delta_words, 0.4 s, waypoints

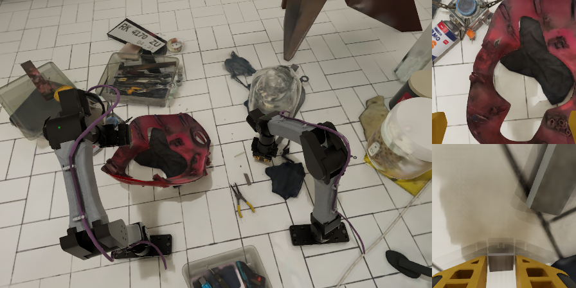R 175 964 490, 2 100 -5, 94 -4 -34, 18. L -338 674 416, -4 89 46, 100 0 10, 93. Camera 984, -1 87 50, 100 2 0

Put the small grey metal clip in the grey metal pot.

R right 61 up 81 tipaway 2 cw 12 close 6 L right 0
